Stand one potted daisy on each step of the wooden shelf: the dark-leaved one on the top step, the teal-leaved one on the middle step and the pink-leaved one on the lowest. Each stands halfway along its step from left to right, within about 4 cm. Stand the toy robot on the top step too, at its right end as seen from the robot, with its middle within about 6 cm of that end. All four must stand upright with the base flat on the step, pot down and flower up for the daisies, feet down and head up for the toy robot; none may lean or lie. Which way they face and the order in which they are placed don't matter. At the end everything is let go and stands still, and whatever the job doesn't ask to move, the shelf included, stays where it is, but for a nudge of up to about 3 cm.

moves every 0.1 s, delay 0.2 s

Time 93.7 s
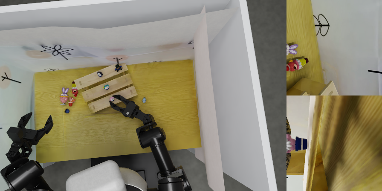C582 R447818292420537548449502414027e528774181 L367781273513558581599499485092e389771156

hold
R500500500500500500516
R500500500500500500516
R500500500500500500514
R500500500500500500506
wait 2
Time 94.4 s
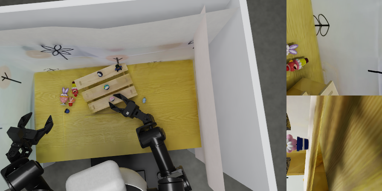C582 R447818292420537548449502414041e528774181 L367781273513558581599499485092e389771156

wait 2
R503495498
R505490497
R510482494
R514477491
R515473491
R515474491
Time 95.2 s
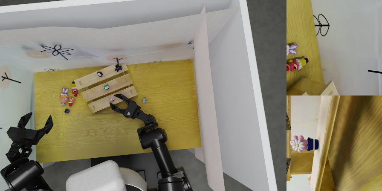C582 R449812290420537548449502414041e529774178 L367781273513558581599499485092e389771156

R512479493e499498488
R509486495e496499490
R504494497
R502499499
hold
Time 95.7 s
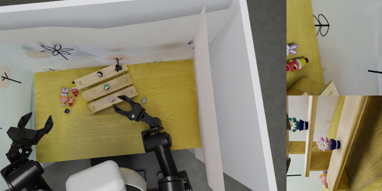C582 R455802287420537548450502414041e531773173 L367781273513558581599499485092e389771156

hold
hold
hold
hold
hold
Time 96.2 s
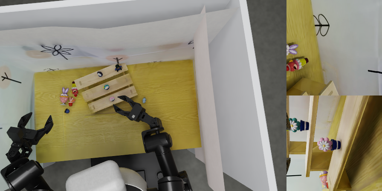C582 R455802287420537548449502414041e531772173 L367781273513558581599499485092e389771156

hold
hold
hold
hold
hold
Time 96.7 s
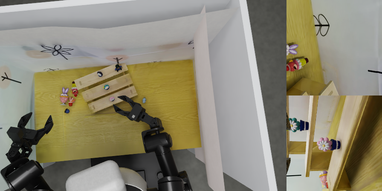C582 R455802287420537548449502414041e531772173 L367781273513558581599499485092e389771156

hold
hold
hold
hold
hold
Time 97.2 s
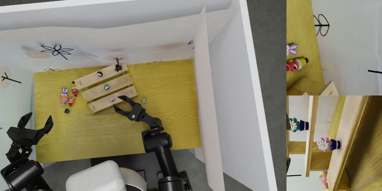C582 R455802287420537548449502414041e531772173 L367781273513558581599499485092e389771156

done
